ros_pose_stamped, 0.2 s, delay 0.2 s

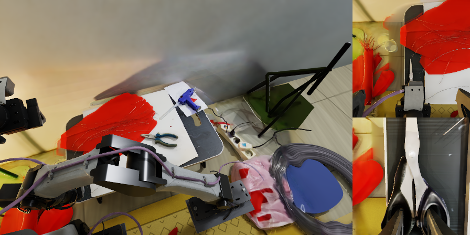R 188 249 18, 35 2 -94, 3 -100 0, 23. L 275 258 301, 48 -1 -88, 2 -100 2, 90. Camera -110 -15 693, 57 -20 -80, -33 -94 1
right_pose: {position: {x: 0.1877, y: 0.2490, z: 0.0176}, orientation: {x: -0.984, y: -0.016, z: -0.180, w: 0.005}}
right_gripper: {position: 0.0225}
left_pose: {position: {x: 0.2754, y: 0.2579, z: 0.3014}, orientation: {x: 0.969, y: 0.013, z: 0.245, w: 0.007}}
left_gripper: {position: 0.0896}

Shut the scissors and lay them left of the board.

right_pose: {position: {x: 0.1887, y: 0.2471, z: 0.0176}, orientation: {x: -0.983, y: -0.015, z: -0.184, w: 0.002}}
right_gripper: {position: 0.0000}
